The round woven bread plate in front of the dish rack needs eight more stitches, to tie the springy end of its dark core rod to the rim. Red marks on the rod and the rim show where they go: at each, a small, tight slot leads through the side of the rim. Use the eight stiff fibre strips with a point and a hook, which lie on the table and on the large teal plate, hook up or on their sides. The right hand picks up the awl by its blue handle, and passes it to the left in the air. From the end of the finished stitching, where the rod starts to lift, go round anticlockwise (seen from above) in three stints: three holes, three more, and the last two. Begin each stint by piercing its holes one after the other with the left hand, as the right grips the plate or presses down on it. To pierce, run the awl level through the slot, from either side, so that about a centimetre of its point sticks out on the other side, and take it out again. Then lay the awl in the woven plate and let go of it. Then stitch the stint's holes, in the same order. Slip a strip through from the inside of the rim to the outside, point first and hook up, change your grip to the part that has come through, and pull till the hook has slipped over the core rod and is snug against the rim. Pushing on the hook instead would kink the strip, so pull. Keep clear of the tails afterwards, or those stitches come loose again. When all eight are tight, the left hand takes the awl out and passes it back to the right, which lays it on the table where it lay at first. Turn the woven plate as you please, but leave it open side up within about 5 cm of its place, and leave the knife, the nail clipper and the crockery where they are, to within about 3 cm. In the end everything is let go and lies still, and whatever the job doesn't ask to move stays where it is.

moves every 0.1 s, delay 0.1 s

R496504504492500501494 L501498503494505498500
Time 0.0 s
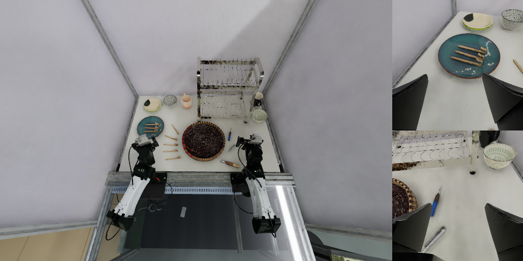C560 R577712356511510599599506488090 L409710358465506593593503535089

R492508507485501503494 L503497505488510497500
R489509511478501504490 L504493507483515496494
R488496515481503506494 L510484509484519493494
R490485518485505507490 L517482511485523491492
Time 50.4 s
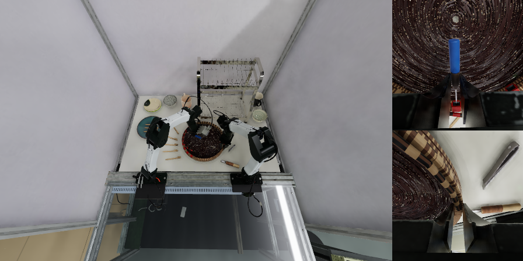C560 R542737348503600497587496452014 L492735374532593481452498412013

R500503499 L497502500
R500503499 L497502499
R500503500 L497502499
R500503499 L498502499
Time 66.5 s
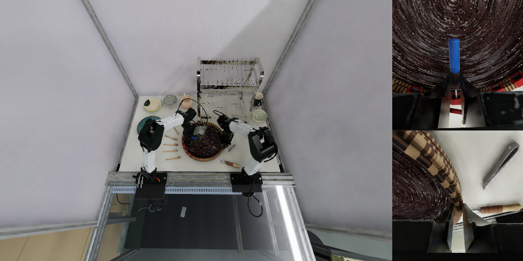C560 R542737348502600497588496452014 L485736371535593488473497404013

R500503499 L523499496499499494490
R500503499 L524498496499499493490
R500503499 L523499497500499495490
R501503499 L522500499500499496490
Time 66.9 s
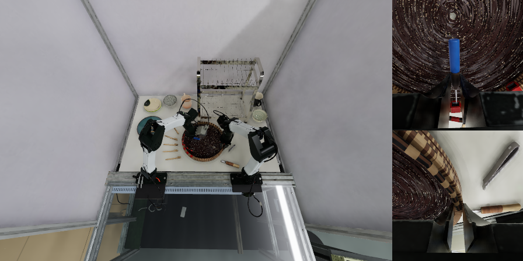C560 R542737348502600497588496452014 L490735369540591486473497404013

R501503499 L518500500
R501503499 L515500502
R500503499 L513504499502495501490
R500503499 L512508494502491504490
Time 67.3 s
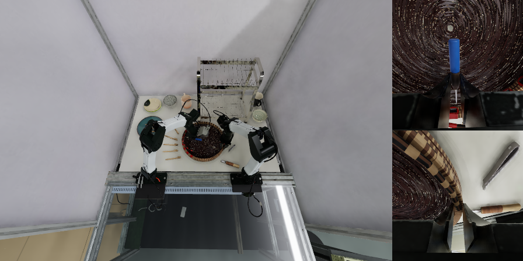C560 R542737348502600497588496452014 L492735367541590485474496404013

R500503499 L510509494503491504490
R500503499 L505512492503490506490
R500503499 L500513495504489507490
R500503499 L500509498505490506490
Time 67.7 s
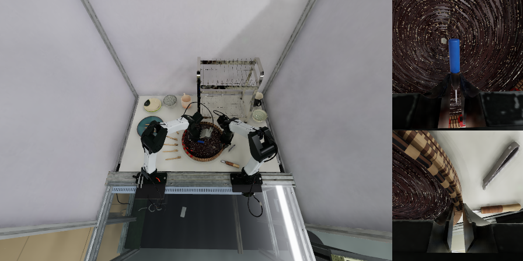C560 R542737348502600497588496452014 L496738361539591486480494402013

R501503499 L499507503505491504490
R501503499 L500506505506493503490
R501503499 L500504506506495502490
R500503499 L500505507506497502490
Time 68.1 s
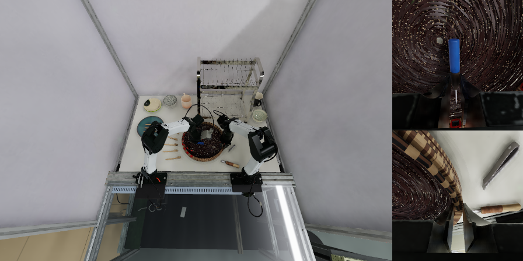C560 R542737348502600497588496452014 L495740361538592488485493401013

R500503499 L501506507505498502490
R500503499 L500508507505498502490
R500503499 L500510506505498502490
R500503499 L499510505504498503490
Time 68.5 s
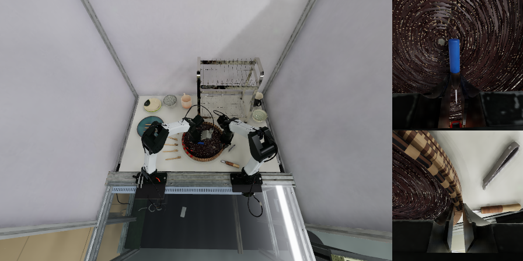C560 R542737348502600497588496452014 L496741361539592490486495401013

R500503499 L499509505504498503490
R500503499 L499507505504499503490
R500503499 L499507505504499503490
R501503499 L498508504504499503490
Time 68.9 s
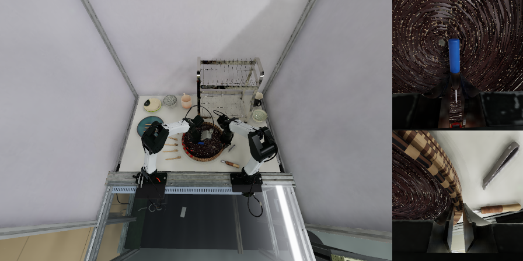C560 R542737348502600497588496452014 L496741361539592490487495401013

R501503499 L498508504504499503490
R501503499 L498507503503499503490
R500503499 L498505503502499503490
R500503499 L498505503
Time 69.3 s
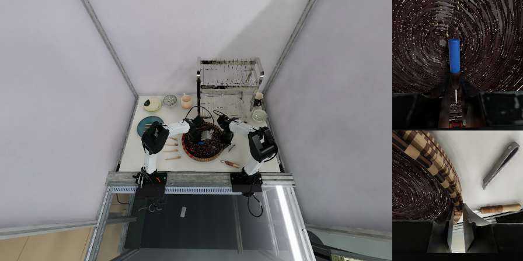C560 R542737348502600497588496452014 L496742361538592493487497401013

R500503499 L498505503
R500503499 L498505503
R500503499 L499504502501499501514
R500503499 L499502501501499501505
R500503499 L500501501501499501521
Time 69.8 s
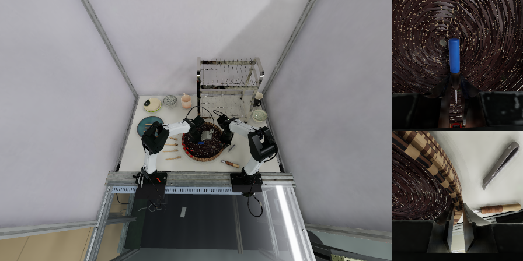C560 R542737348502600497588496452014 L496742361537592493487497401022

R501503499 L499499500501500501513
R501503499 L499490500500500501512
R501503499 L499480500
R500503499 L498470501
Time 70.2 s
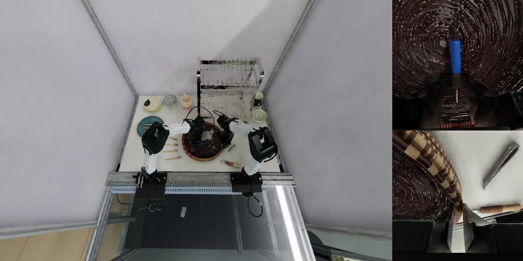C560 R542737348502600497588496452014 L496742361537593493488498401034

R500503499 L498460502
R500503499 L491455510502505501500
R500503499 L481455516503510502500
R500503499 L470462521504517504500
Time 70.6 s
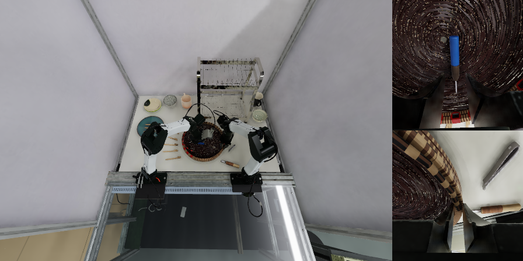C560 R542737348502600497588496452014 L496734362535593492485498401034

R501503499 L459470525504521506500
R501503499 L466478517503518505500
R500503499 L466480517502521506500
R500503499 L466481517502524507500
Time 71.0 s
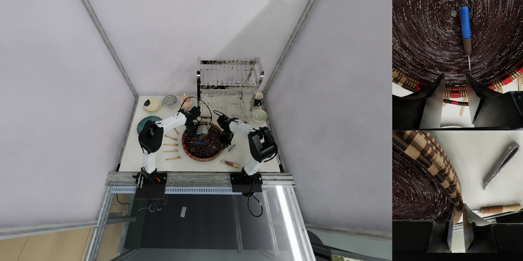C560 R542737348502600497588496452014 L487728370531595491471500404034

R500503499 L473483514502520505500
R501503499 L466487518501521507500
R500503499 L462492517500523509500
R500503499 L469494512499519508500
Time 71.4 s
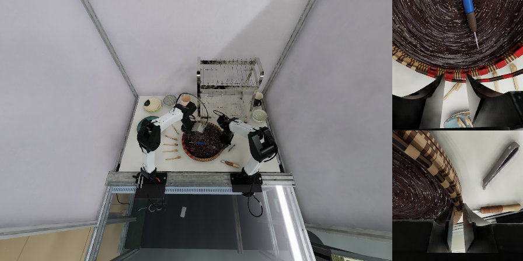C560 R542737348502600497588496452014 L480723376526596490453503412034

R500503499 L465493516500520508500
R500503499 L462493516499522509500
R500503499 L459497520499523509500
R501503499 L458502521499522508500
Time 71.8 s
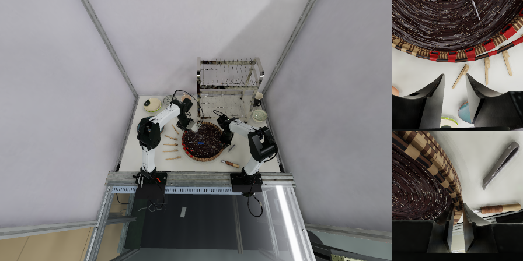C560 R542737348502600497588496452014 L472720384519598490439504421034

R501503499 L465505513498517507500
R501503499 L473510508497513505500
R500503499 L480512506497509504500
R500503499 L483514505497506503500
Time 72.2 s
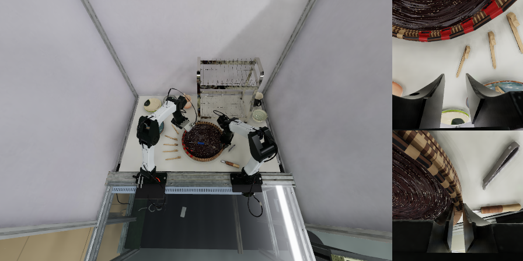C560 R542737348502600497588496452014 L464722388514598489430502428034

R500503499 L484515505497504502500
R500503499 L485515504497503502500
R500503499 L487515502497503502500
R500503499 L487516500496502502500
